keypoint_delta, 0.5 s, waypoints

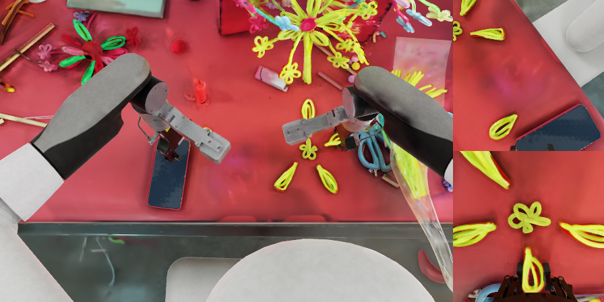R 258 1117 326, 0 100 1, -22 -1 97, 27. L -93 1044 288, 22 97 -13, -55 1 -83, 44. Camera 1138, 0 97 26, 100 0 0

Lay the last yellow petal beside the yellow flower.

R498507500503499489498499511 L574510509417507566480508486
